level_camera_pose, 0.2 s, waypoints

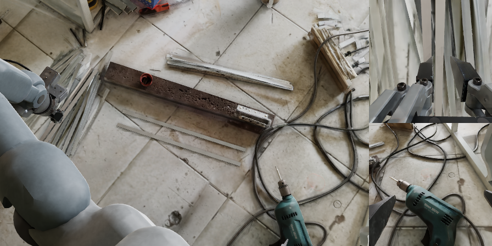R 305 1212 -34, 46 58 67, 81 3 -58, 101. L -394 1378 357, 0 100 0, 85 0 -52, 20. Camera 1441, 0 97 24, 100 0 0
R576803242546558567581503442101 L401844339500600500585500448020

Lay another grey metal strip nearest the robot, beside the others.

L401845339500600500585500448019
